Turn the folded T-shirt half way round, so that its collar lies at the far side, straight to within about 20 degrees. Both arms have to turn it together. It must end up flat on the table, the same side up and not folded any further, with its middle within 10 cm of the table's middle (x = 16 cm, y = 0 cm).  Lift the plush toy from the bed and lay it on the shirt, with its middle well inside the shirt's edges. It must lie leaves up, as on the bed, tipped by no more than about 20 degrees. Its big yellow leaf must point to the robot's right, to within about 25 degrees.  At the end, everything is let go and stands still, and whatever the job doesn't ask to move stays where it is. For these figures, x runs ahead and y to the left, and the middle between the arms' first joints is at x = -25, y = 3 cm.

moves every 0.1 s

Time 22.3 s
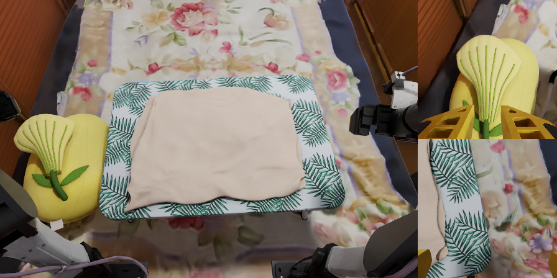C560 R599640338506591540599501485093 L370650354472582550588500548026

L518538456499501499536
L520544452499501499527
L520552453498501499532
L520556457498501499520
L517561465498501499520
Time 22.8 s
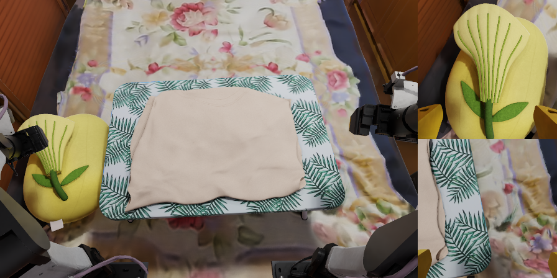C560 R599640338506591540599501485093 L376668339471580552588501547079

L515565469497501498511
L512561477497501497507
L511560481496501497500
L510555484495500496500
L510548484494500495500
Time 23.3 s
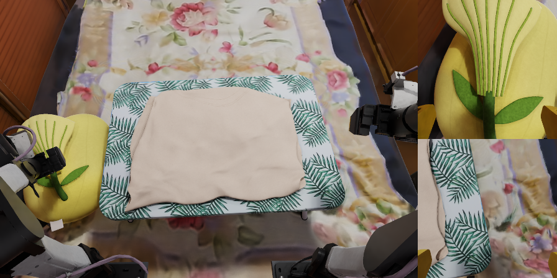C560 R599640338506591540599501485093 L378686335470579553589502546089

L509532487495500496500
L508521488496500496500
L507515488497499497500
L507514488497499497500
L507515488497499497500
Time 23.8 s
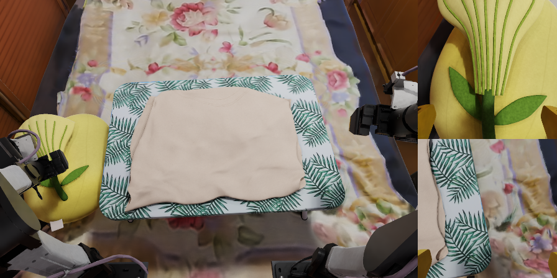C560 R599640338506591540599501485093 L378690335471580553589502546089

L507515488496499496500
L506512491497499497500
L504507494
L503504496
L501502498
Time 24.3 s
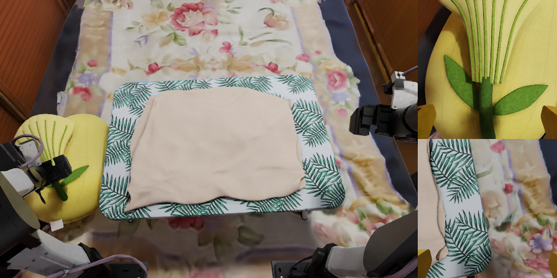C560 R599640338506591540599501485094 L380693332473582550589501546089

L500500500
hold
L500508499
L500516499
L500527499499500499500
L500532498498501498500
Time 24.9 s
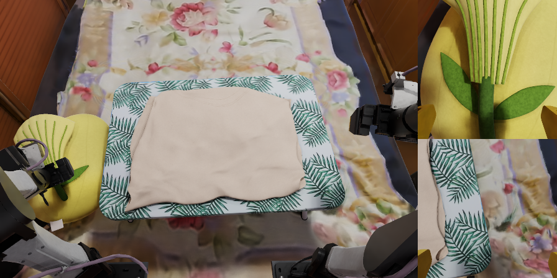C560 R599640338506591540599501485094 L380699332473582550589501546089

L499533501
L498532503
L498526504499501499470
L498521505499501500470
L496509507501501501485
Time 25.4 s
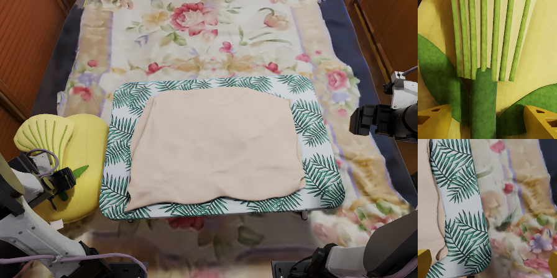C560 R599640338506591540599501485094 L380712331475584548589500546059

L496501507
L495495508
L495494508
L495495508
L495495508
L495495508
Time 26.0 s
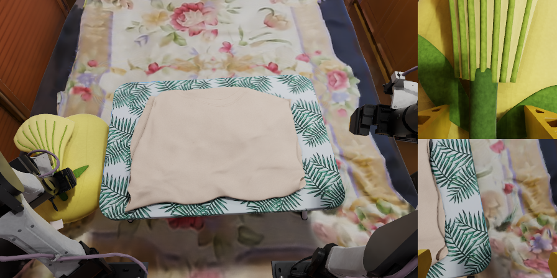C560 R599640338506591540599501485094 L379712332475584549589500546059

L496496506
L498497504
L499499502
L500499502
hold
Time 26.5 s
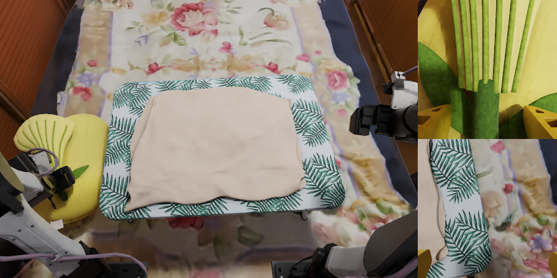C560 R599640338506591540599501485094 L378711333474583550589500546059

hold
hold
L500500501500500500481
L500499502500500500481
L498499505500500500480
L496500507500500500488
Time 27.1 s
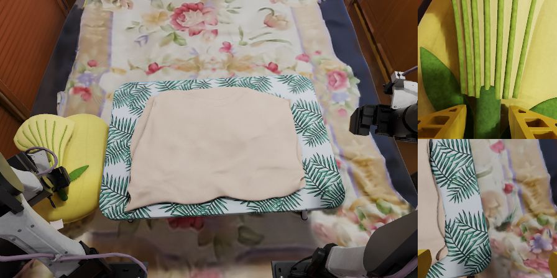C560 R599640338506591540599501485094 L377711335474582550589501546032

L496502509499499499493
L497504508
L497504510
L495503512
L495506510
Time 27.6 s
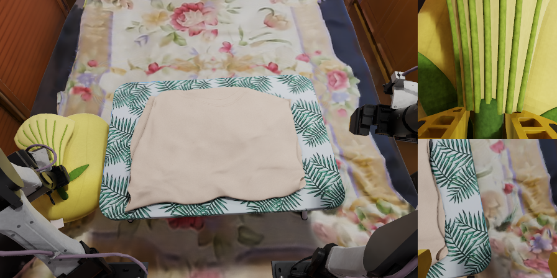C560 R600640338506591540599501485094 L377713337476584549589499545028

L495510508
L496514505
L497517503
L497516500498497501473
L498515496496497500473
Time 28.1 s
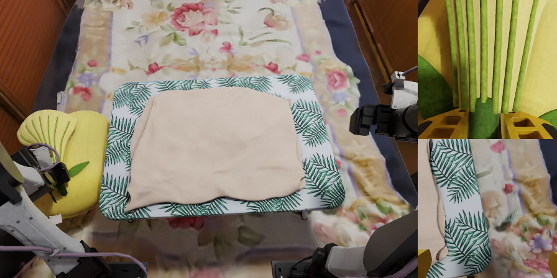C560 R600640338506591540599501485094 L376714341476580554590498543019

L499514492495496500481
L499514490495496500482
L499514490495496500483
L499514490495496500490
L499514490495496500490
L499514490495496500490
L499514490495496500490
L499514489495496500490
L499514490495496500490
L499514490495496500490
L499514490495496500490
L499514490495496500490
L498508490495496500490
L498503490495496500490
L496494490495496500490
L495487491496496500490
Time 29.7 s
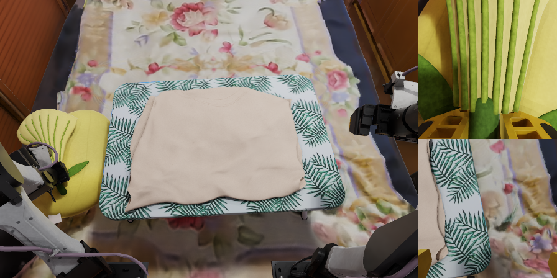C560 R600640338506591540599501485094 L376713341477581553590498543018

L494478493498497501490
L493470496499497502490
L491465498501497504490
L487462502503498505490
L485461505505498506490
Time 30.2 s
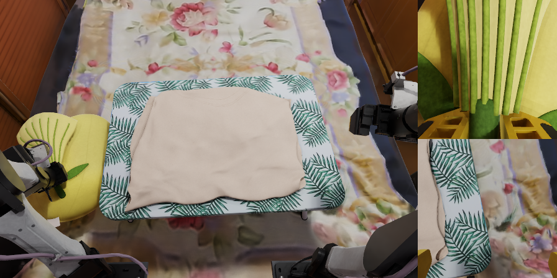C560 R600640338506591540599501485094 L378710337480586547590497544018

L483460509506498507490
L483463512507498507490
L483465514508499507490
L483467515509499507490
L483467515509499507490
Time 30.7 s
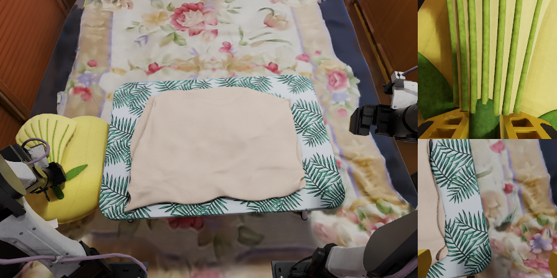C560 R600640338506591540599501485094 L378708335480587545589498545018

L483467515509499507490
L483467515509499507490
L484469515509499507490
L488474514508499505490
L493482512506500503490
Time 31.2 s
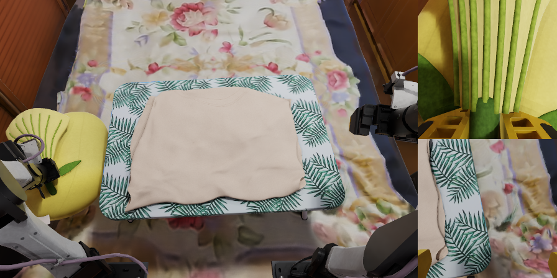C560 R600640338506591540599501485094 L374702338474583549589501546018

L498491507504500501490
L501498503
L503501501
L503501501
L503501500
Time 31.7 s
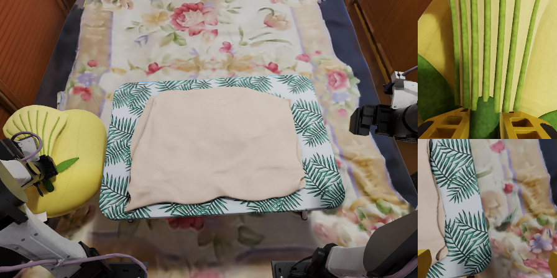C560 R600640338506591540599501485094 L373700339473582551589501546018

L503501500
L502501500
L502502499
L502502499
L502502499
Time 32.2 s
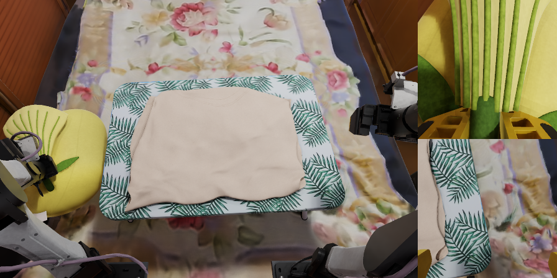C560 R600640338506591540599501485094 L373700339473581551589500546018

L502503498
L502502498
L501496498
L499489498
L496478498
L491467501
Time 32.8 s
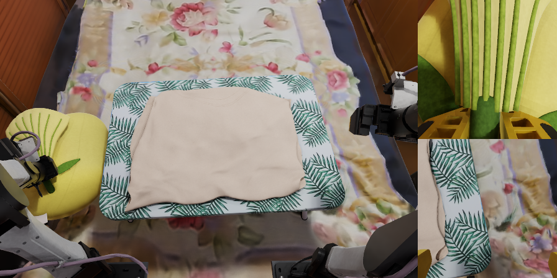C560 R600640338506591540599501485094 L375698337476584548589499546018

L485452505503501503490
L480442508505501505490
L480432509506501506490
L482427509506501505490
L486426508505502505490
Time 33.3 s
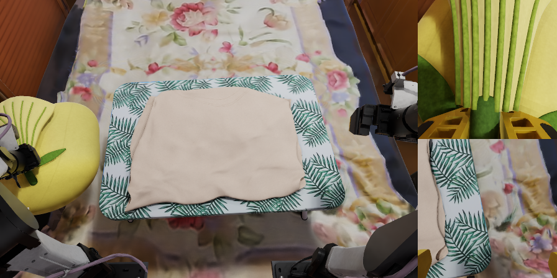C560 R600640338506591540599501485094 L372677336475584549588498547018

L489426508505502504490
L490425508505502505490
L491424507505502505490
L490422507505502505490
L490422506505501505490
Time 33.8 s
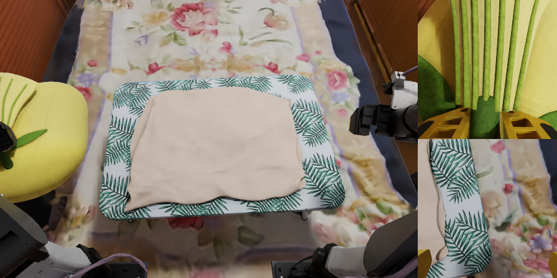C560 R600640338506591540599501485094 L371651337476583550588498547018

L491426506505501505490
L492430505505501505490
L492440504504501504490
L492449505503501503490
L492463505502501502490
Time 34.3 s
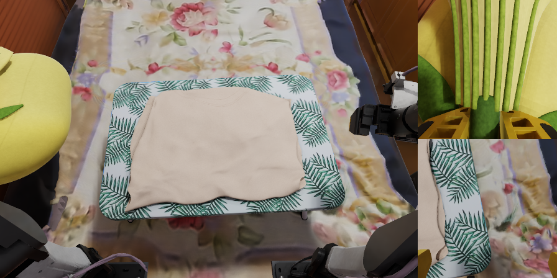C560 R600640338506591540599501485094 L370625337472579554588500547018

L491475506
L491491506
L491500505
L491504505
L492504504
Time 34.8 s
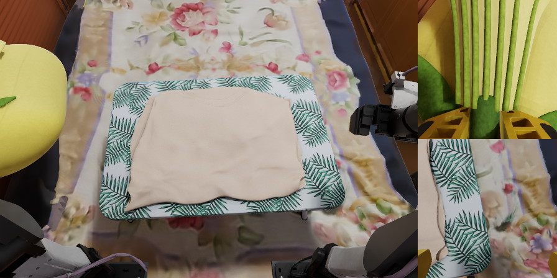C560 R600640338506591540599501485094 L370620338472579555588499547018

L492503504
L492502504
L494502504
L497501503
L499500501
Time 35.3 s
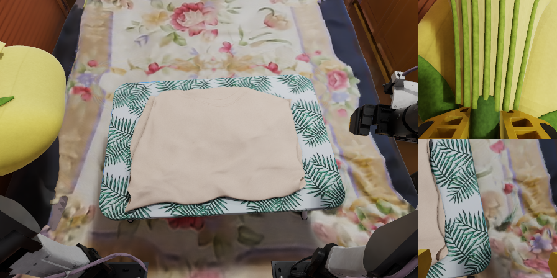C560 R600640338506591540599501485094 L368621339472579554589500546018

hold
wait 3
L507500501500504500490
L514500503500507500490
L526500505501512501490
L536500506501516501490
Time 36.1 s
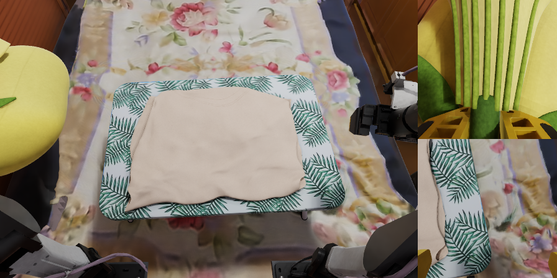C560 R600640338506591540599501485094 L370621339475579555591501541018

L551500507501522501490
L563500507502527500490
L573499507502532500490
L579500507503535499490
L582502507503536499490
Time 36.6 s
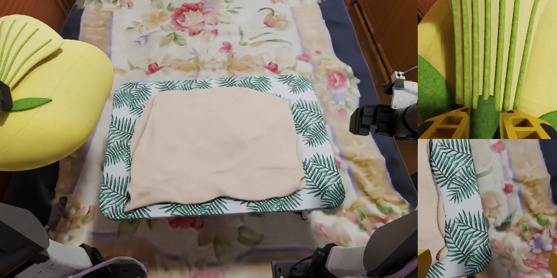C560 R600640338506591540599501485094 L391620346493578562600502508018

L583503506502537498490
L583505505501538498490
L582505504502538498490
L581505504502538498490
L581506503502537497490
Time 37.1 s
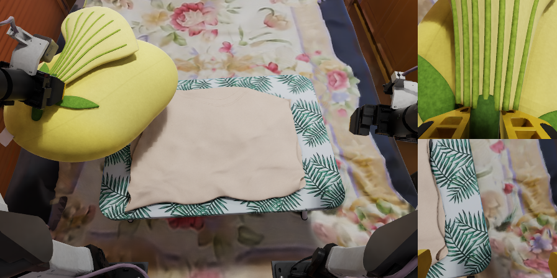C560 R600640338506591540599501485094 L420619352521577560592505462018

L581507503501537496490
L581508506500538495490
L580509508499538495490
L579507508500538495490
L579504506501538494490
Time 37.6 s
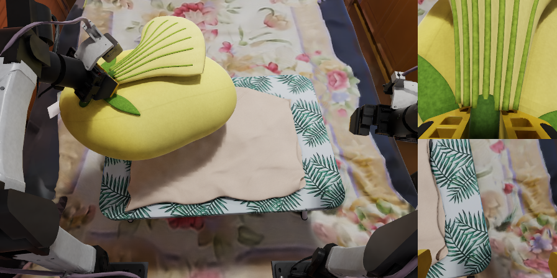C560 R600640338506591540599501485094 L449622358545578544565505424018

L579502504501538493490
L577505503500537493490
L575508501499537493490
L558520498496533493490
L543531496494530494490
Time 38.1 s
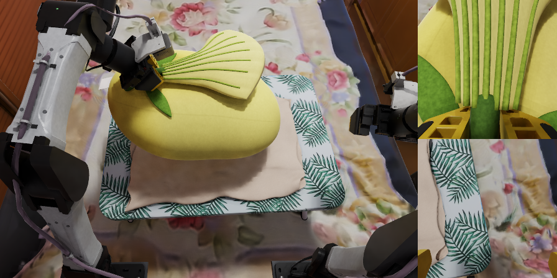C560 R600640338506591540599501485094 L474627363560578519527504404018

L527537494494523495490
L519537493495518495490
L514529490495512495490
L513527486493508494490
L511524484491505495490
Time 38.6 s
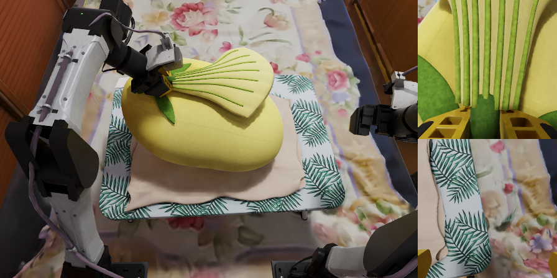C560 R600640338506591540599501485094 L477636366563577511512505401018

L508520484491504497490
L505515483492504499490
L504514484492504499490
L504514484492503499490
L505514484492503499490
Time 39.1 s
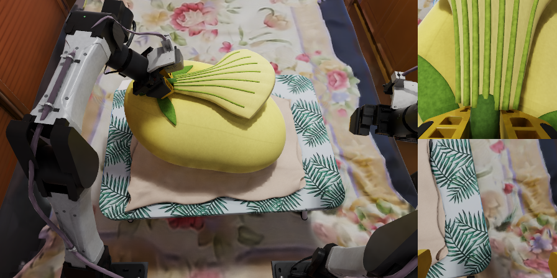C560 R600640338506591540599501485094 L478638365565575509511502401018

L504513485493503499490
L503509488495503500490
L502505492
L501502496
hold
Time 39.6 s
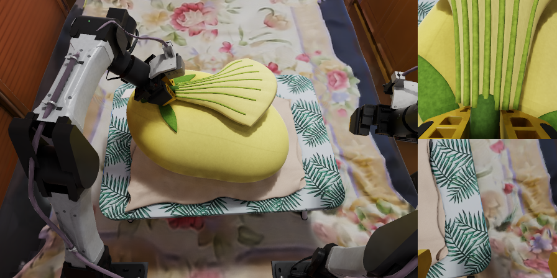C560 R600640338506591540599501485094 L479640362566575503509497400018

hold
hold
L499500499501500501540
L499500500500500501540
L499500500500499501540
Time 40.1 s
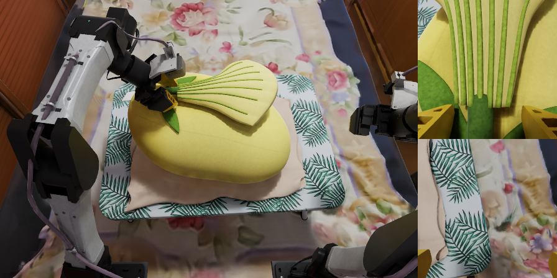C560 R600640338506591540599501485094 L480639361567574503506499400059

L496504503499498502539
L491501503500496502531
L487496502501495502512
L477487499503493502500
L468479498505491503500
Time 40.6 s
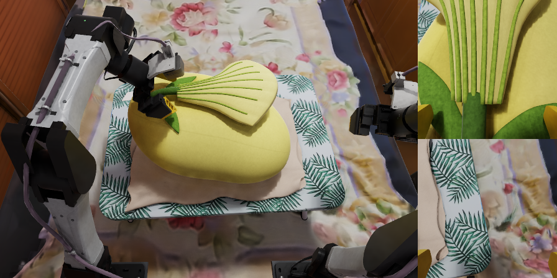C560 R600640338506591540599501485094 L478636360567574506508501400093

L454474494507485504500
L446473490507480505500
L439476485505474506500
L436480482502469507500
L439487482499467507500
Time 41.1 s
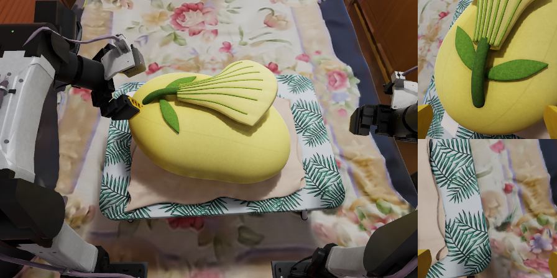C560 R600640338506591540599501485094 L458622352559574532533514407093

L442491484498467506500
L451496489497472505500
L458500492496476505500
L472505498495483504500
L481509502495488503500
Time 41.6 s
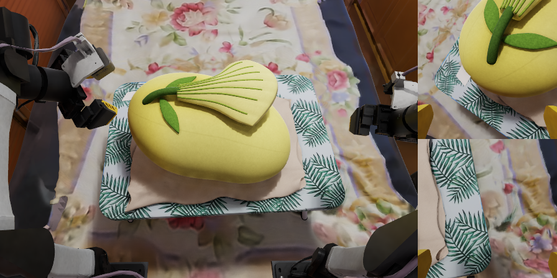C560 R600640338506591540599501485094 L445616345546575548555518419093

L486510504495492502500
L488510504495493502500
L489509504496494501500
L489509504496494501500
L491508504497495501500
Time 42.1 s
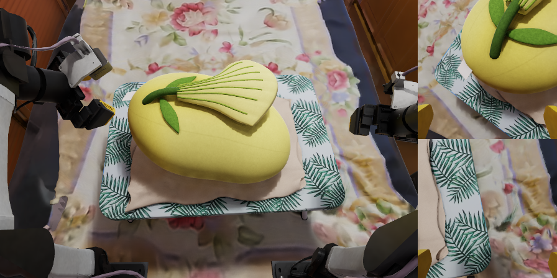C560 R600640338506591540599501485094 L443617345543577548559517421093

L494507503497497501500
L497505503
L498504503
L499503502
hold
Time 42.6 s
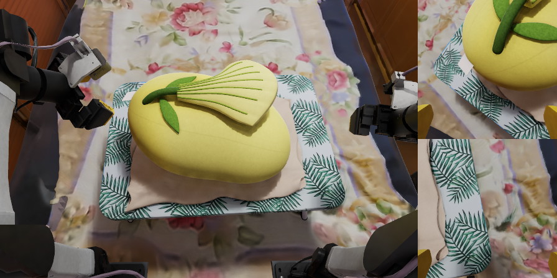C560 R600640338506591540599501485094 L442619346541578547560515422093

hold
hold
hold
hold
hold
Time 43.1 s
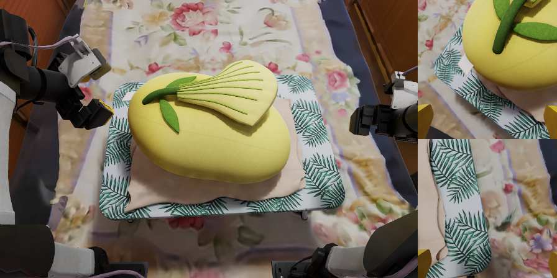C560 R600640338506591540599501485094 L442619346541578547560515422093

hold
hold
hold
hold
hold
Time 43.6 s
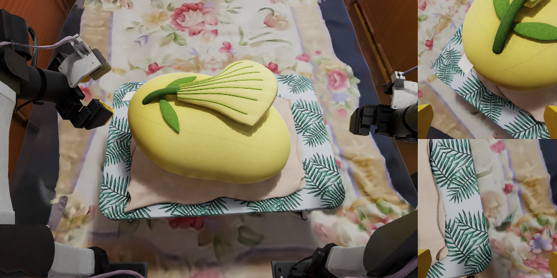C560 R600640338506591540599501485094 L442619346541578547560515422093

hold
hold
hold
hold
hold
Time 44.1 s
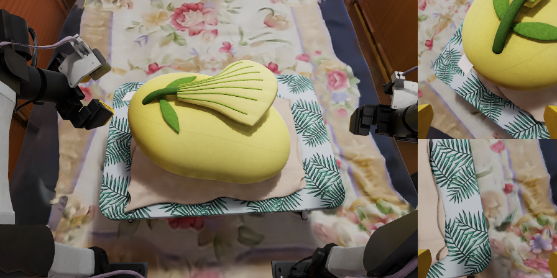C560 R600640338506591540599501485094 L442619346541578547560515422093

done
